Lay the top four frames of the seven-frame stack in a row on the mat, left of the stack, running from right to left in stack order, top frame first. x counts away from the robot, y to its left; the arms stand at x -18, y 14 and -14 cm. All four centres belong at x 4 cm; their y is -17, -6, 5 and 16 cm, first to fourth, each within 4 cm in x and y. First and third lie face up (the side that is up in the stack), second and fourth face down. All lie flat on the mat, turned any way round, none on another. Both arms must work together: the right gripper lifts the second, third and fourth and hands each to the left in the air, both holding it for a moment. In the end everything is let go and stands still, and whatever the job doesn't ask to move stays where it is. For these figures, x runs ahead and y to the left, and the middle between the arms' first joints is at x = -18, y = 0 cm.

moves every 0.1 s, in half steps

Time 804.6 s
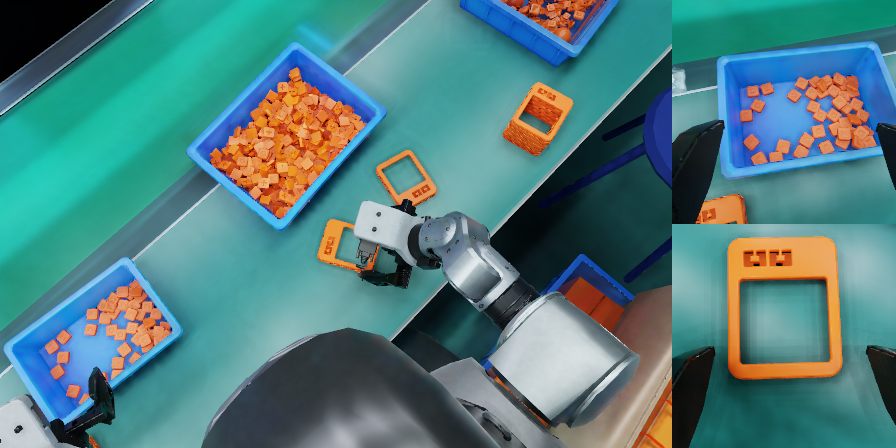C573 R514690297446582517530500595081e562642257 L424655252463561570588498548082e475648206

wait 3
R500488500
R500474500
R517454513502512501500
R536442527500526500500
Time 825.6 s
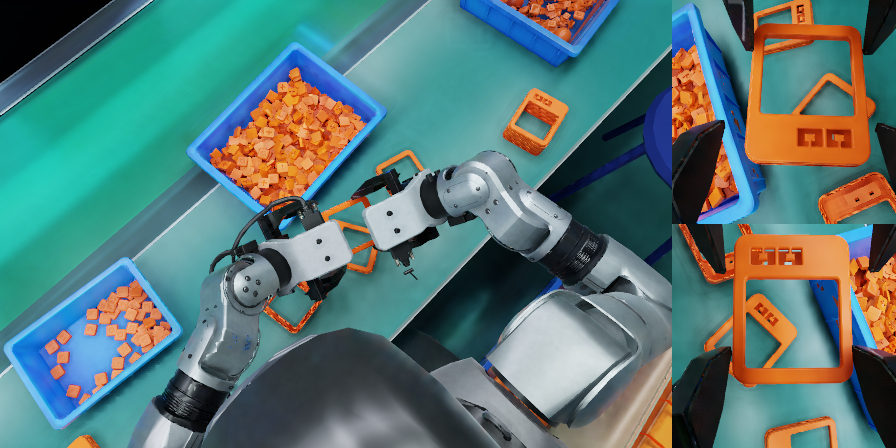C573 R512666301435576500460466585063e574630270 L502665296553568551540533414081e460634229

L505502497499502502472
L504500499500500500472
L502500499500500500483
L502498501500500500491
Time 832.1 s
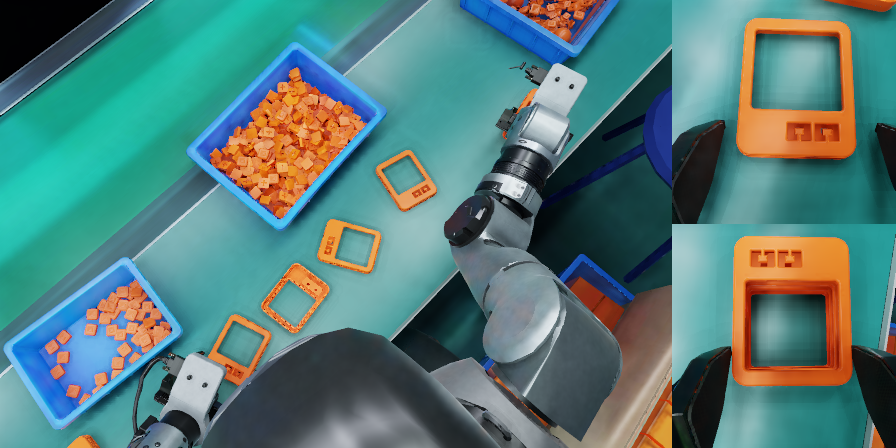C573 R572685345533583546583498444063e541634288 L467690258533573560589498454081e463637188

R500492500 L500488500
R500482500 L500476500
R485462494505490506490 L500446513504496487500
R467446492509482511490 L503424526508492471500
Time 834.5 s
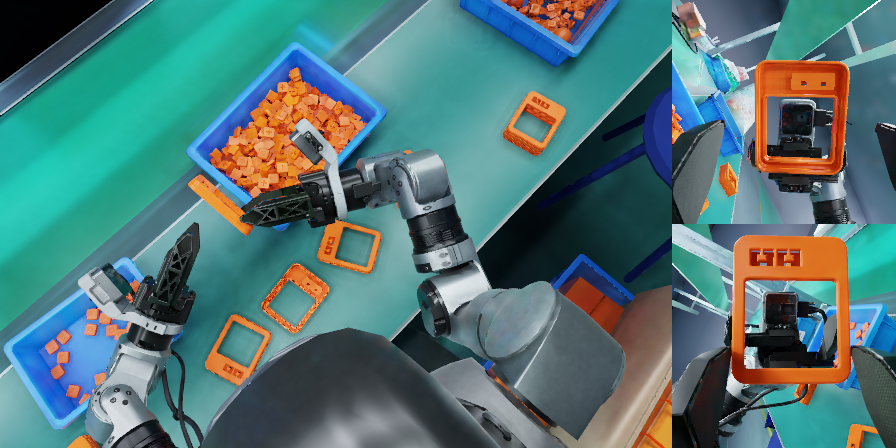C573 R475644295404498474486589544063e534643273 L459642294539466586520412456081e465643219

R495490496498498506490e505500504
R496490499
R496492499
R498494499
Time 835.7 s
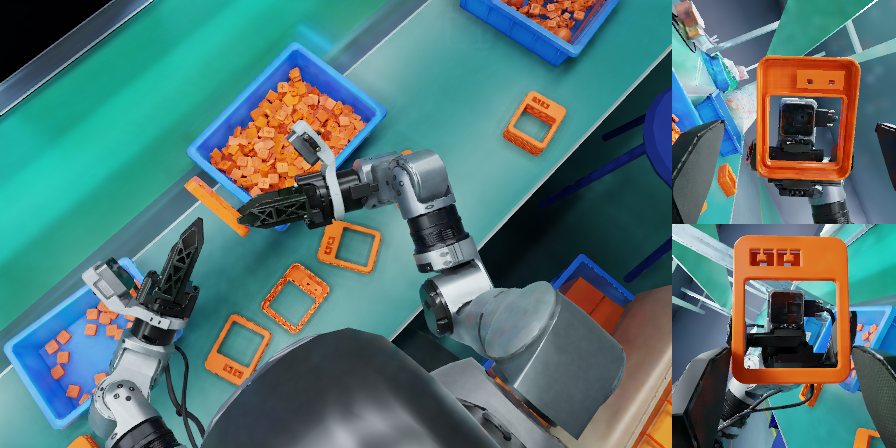C573 R475644294404496473484589543063e535643273 L461641296540466585520412456081e466643220

L530484534499504502500
L527486529
L519492520
L509498511
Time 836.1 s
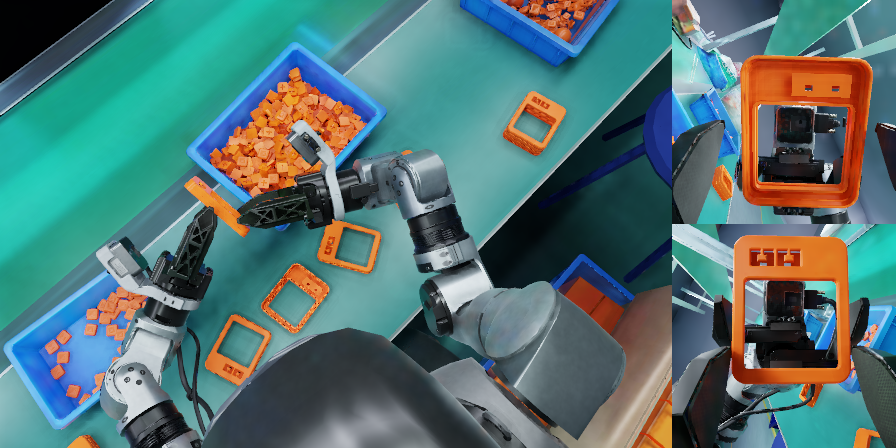C573 R475643294404496473484589543063e535643273 L465639300541466585520412456081e468643223

L507498506
hold
hold
hold
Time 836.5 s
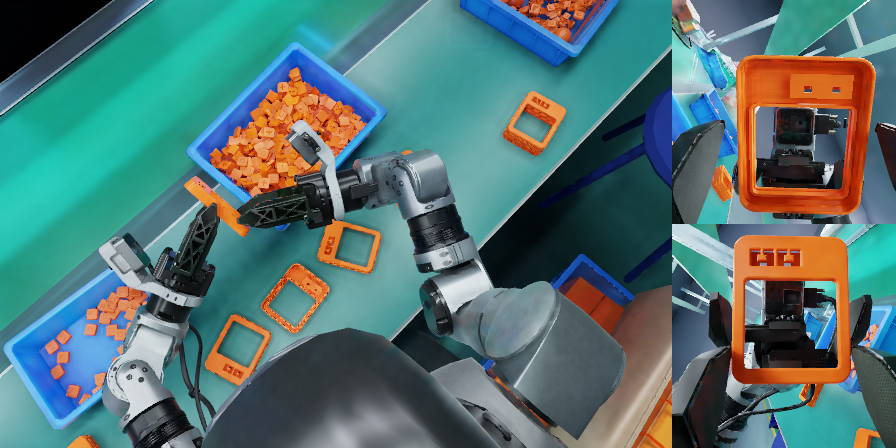C573 R475643294404496473484589543063e535643273 L466638301541467585520413456081e468643223

hold
L500502500500500500472
L500502500500500500472
L500502500500500500483
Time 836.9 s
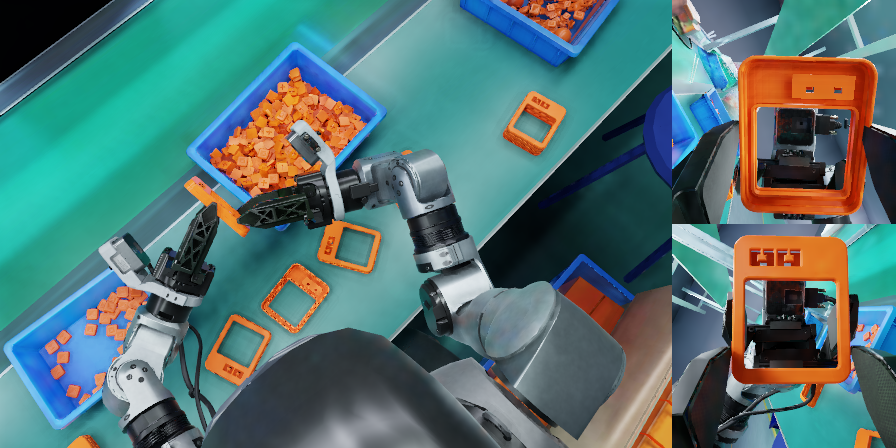C573 R475643294404495473484589543063e535643273 L466638301541467585520413456064e468643223

L500502500500500500491
L500502500500500500491
L500502500500500500491
hold
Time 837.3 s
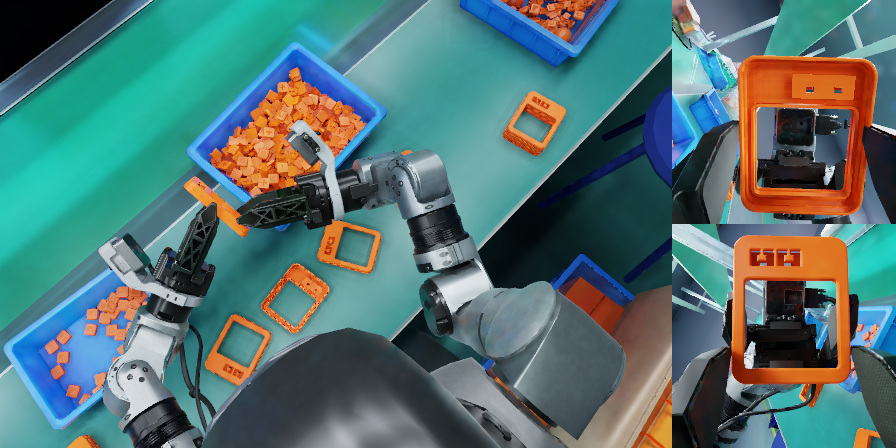C573 R475643294404496473484589543063e535643273 L466639301541466585520413456063e468643223

hold
hold
hold
R502500501500500500519
R502500501500500500519
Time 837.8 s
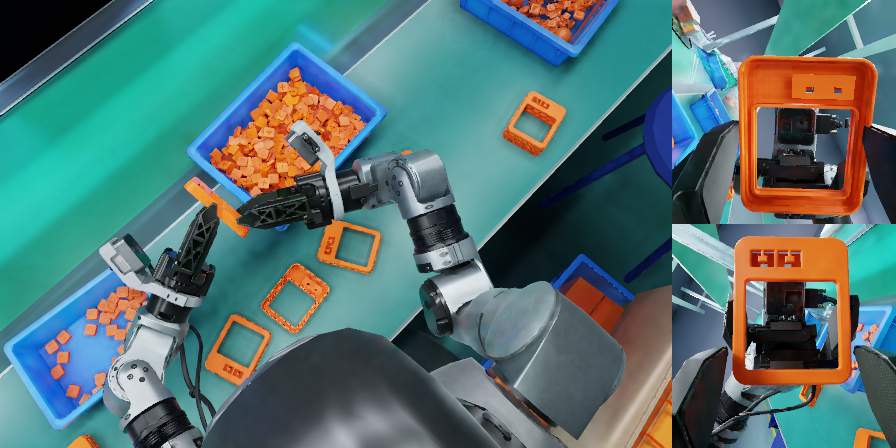C573 R475643294404496472484589543073e535643273 L466639301541467585520413456063e468643223

R502498501500500500514
hold
R509498511 L497500497
R519494520 L492502491
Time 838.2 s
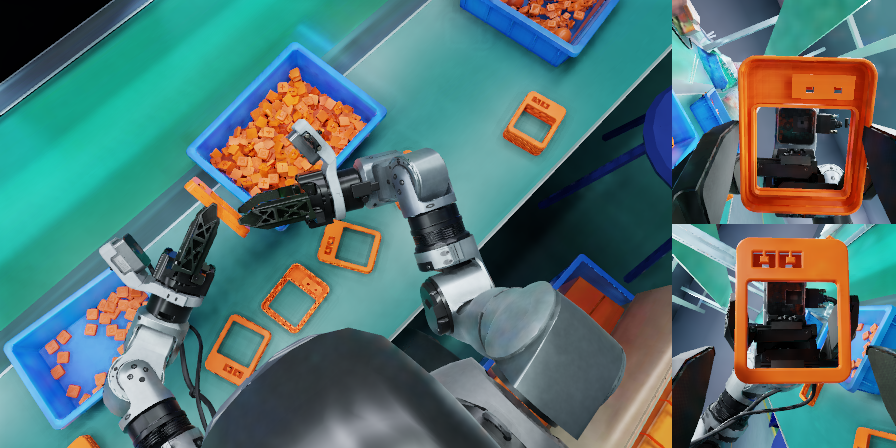C573 R475643295404496472484589543081e536642274 L466639301541466585520413456063e468643223

R544496529516498496500 L484514470494504515490
R563498533529498492500e568484532 L475528451488508528490
R584510525559496484500e596482522 L472550423473518557490
R593516510578492481500 L477564408466528575490
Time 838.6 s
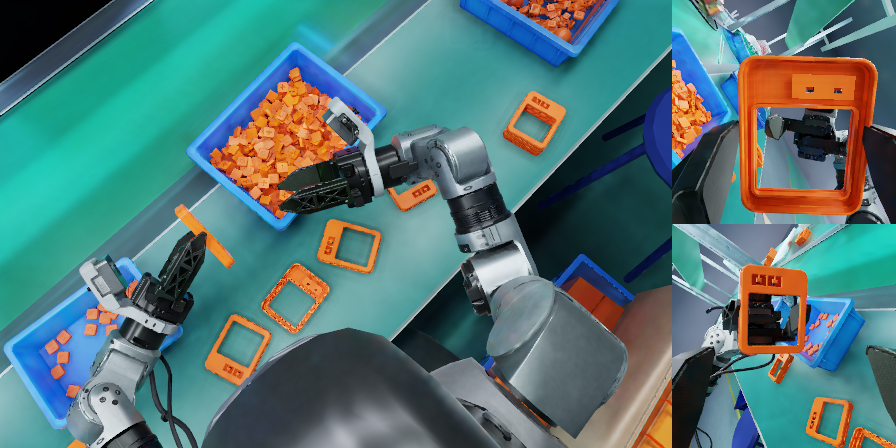C573 R488645301404511472491578562081e548640278 L461644292552485584537415463063e462641216

R598520501598490479500 L474576395459534590490
R599520502607488477500 L476582391456536593490
R598520506607490475500 L473584386455534597490
R595518511605492476500e591464443 L469584385454534599490
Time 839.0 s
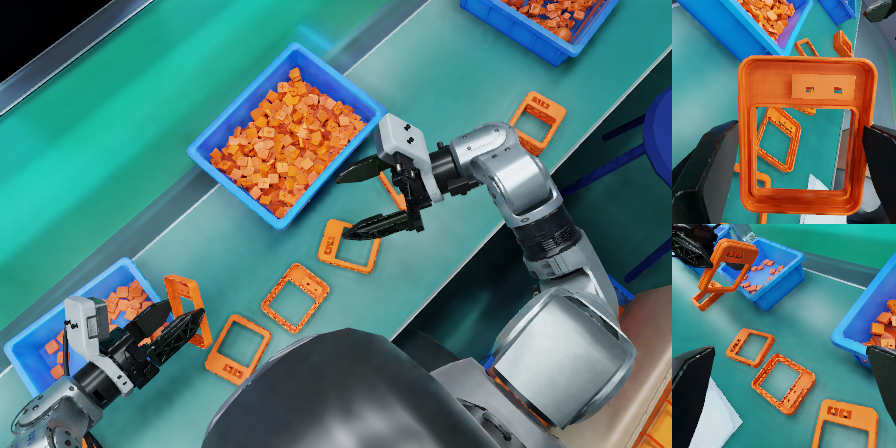C573 R506651299410539480493534594081e565637272 L458659272561540568572437471063e454634204

R575512515582496482500e572464452 L467580386456536600490
R554504516564496487500 L462578387456536602490
R525496516537498496500 L460580393459532598490
R517498513520502495500 L459578398462530593490
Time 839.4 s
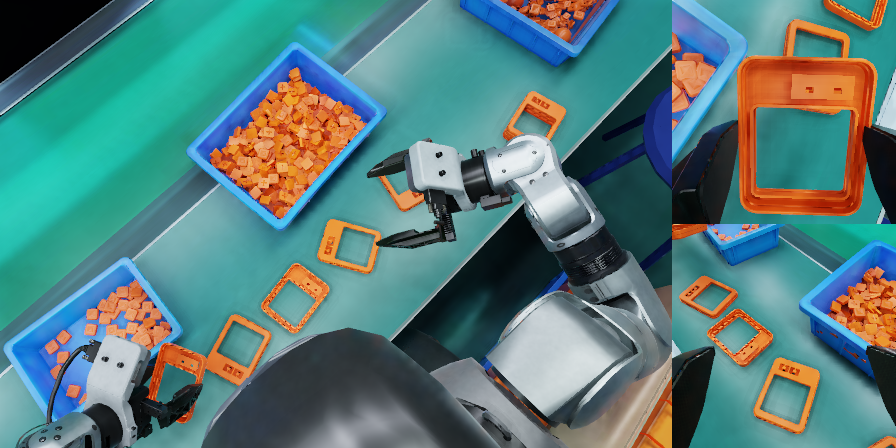C573 R513652300413548490490503599081e573632265 L454675253537584540590477464064e452628193

R511498512507504498500 L465582425474522569490
R512500510503504497500 L469582449481516551490
R512502510503504497500e514486502 L478572477492508527490
R512504510503504497500e514484502 L483562487496502515490
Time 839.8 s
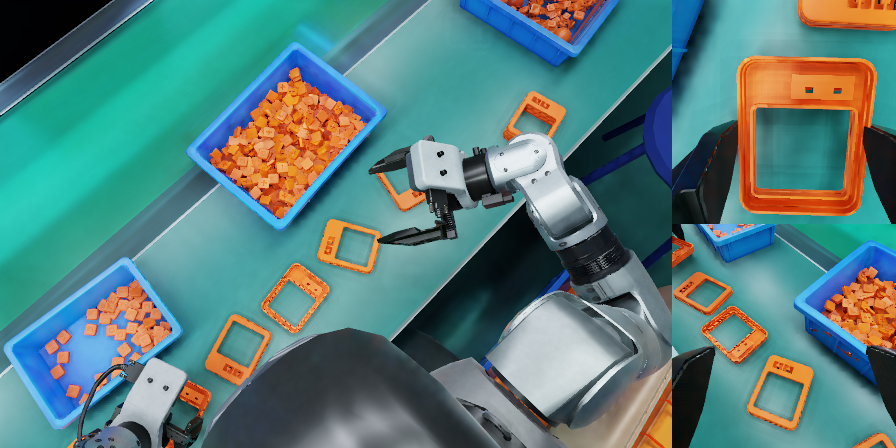C573 R514652301414550492491500600081e574632266 L452688245518594528590496456064e454629190

R507500506 L486538492498498508490
L486522492498498506490
L486510490
L490506493
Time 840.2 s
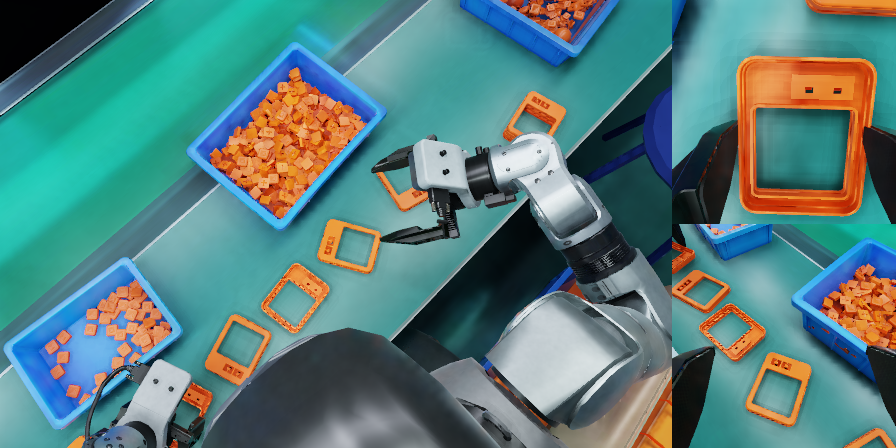C573 R515652301413550493492500600081e575631266 L451692244517595528590497456064e455631191

L490504493499498504520
L490502493499498504520
L490502493499496504514
L490502493
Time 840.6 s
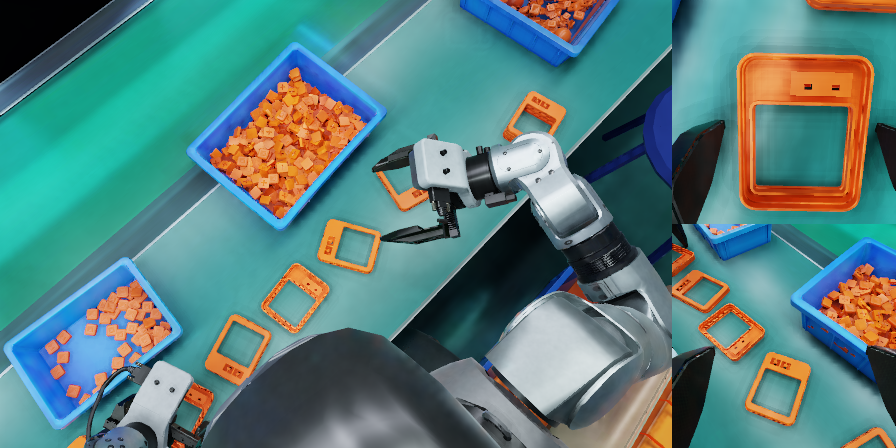C573 R515652302414550493492500600081e575631266 L451693244516595527590497456081e455631190

L491500495
L492498498
L496498499
L498500499
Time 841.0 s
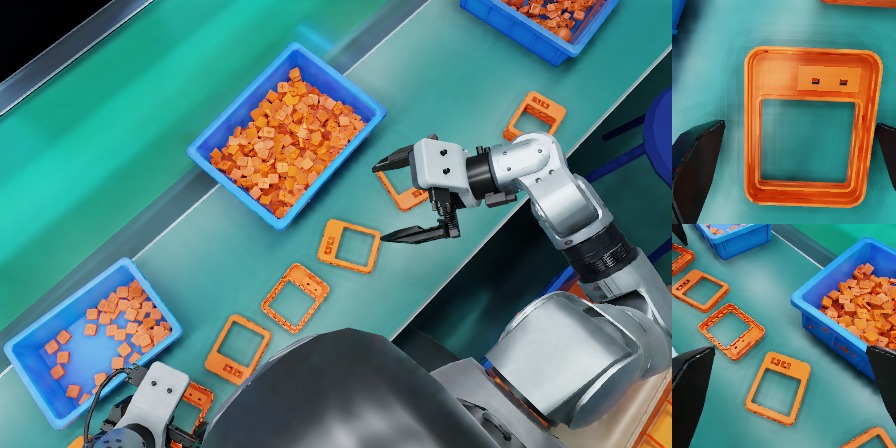C573 R515652302414550493492500600081e575631266 L450693244515595528590498457081e455631190

hold
hold
hold
L500488500
L500476500
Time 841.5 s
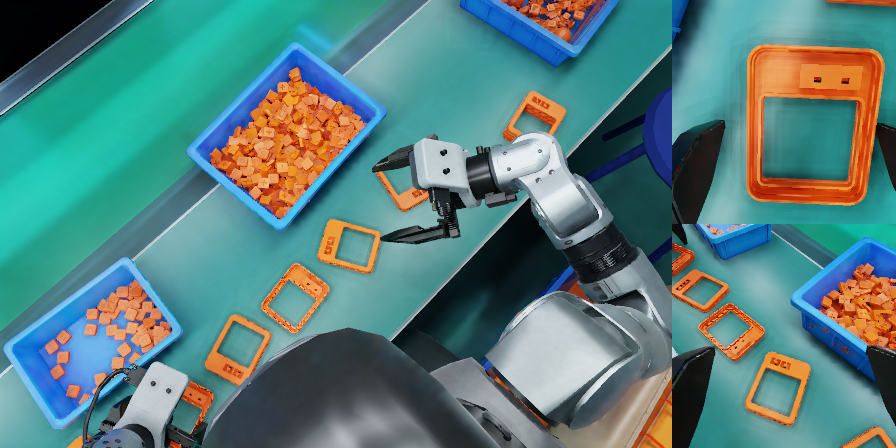C573 R515652302414550493492500600081e575631266 L450692244514595528590499457081e455630189

L499446498510502495500
L499422496520502487500
L496396499544502477500
L492382506565502471500
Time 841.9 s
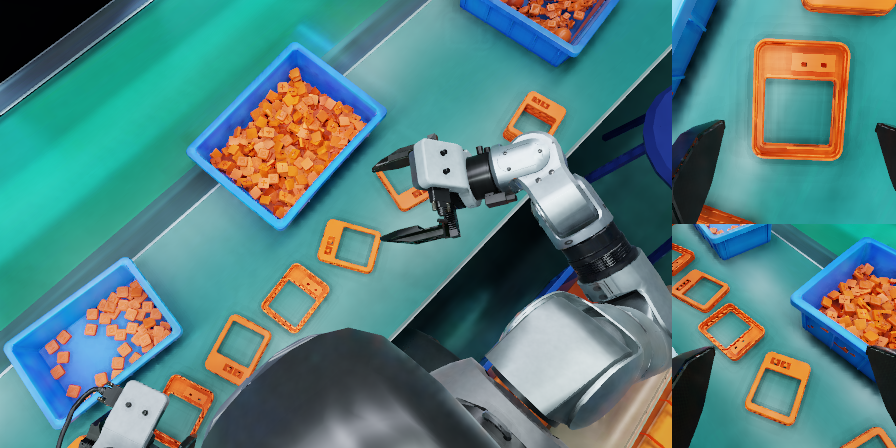C573 R515652302414550493492500600081e575631266 L450680240522589539590496457081e456624182

L488394511566502475500
L480408519557500483500
L483442516535500494500
L491472508518500497500
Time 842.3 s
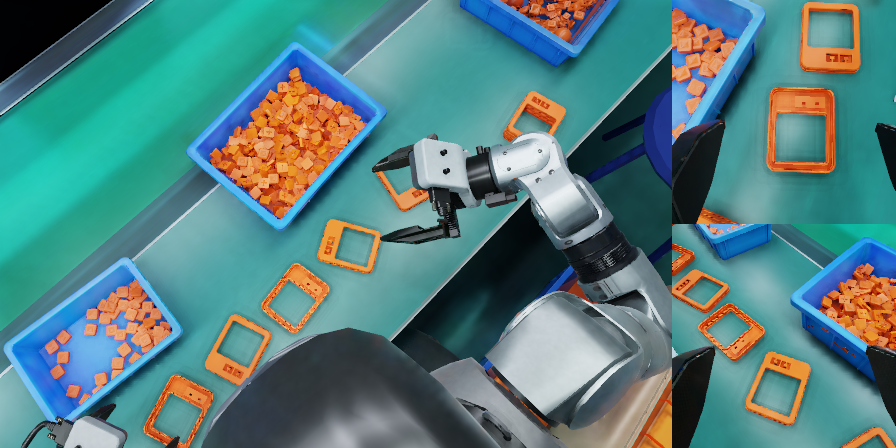C573 R515652302414550493492500600081e575631266 L447667241530573561590500456081e460621176

L498490506507500498500
L501496502
hold
hold
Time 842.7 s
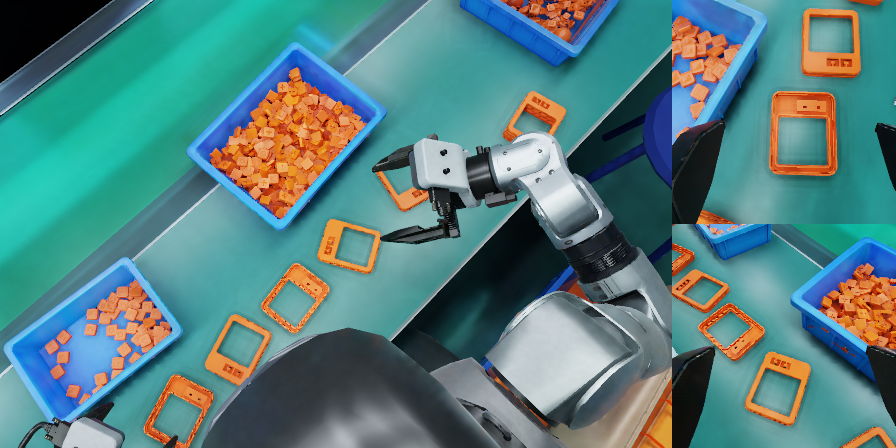C573 R515652302414550493492500600081e575631266 L447666242530572562590500456081e460621176

hold
hold
hold
hold
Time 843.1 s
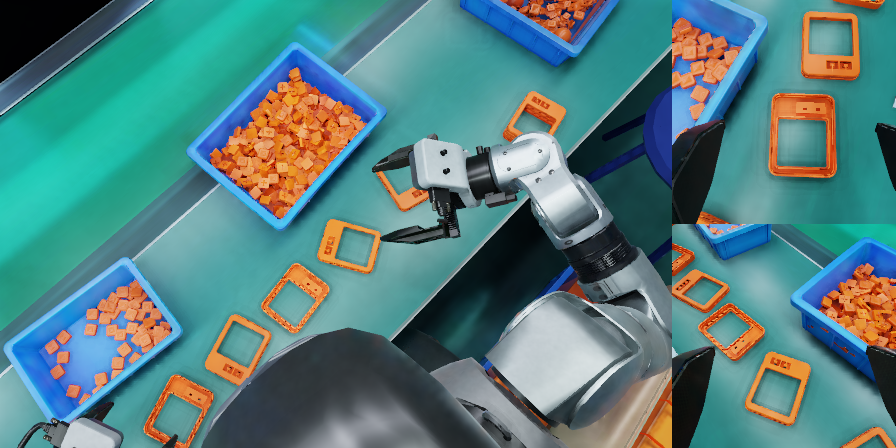C573 R515652302414550493492500600081e575631266 L447666242531572563590500456081e460621176

hold
hold
hold
hold
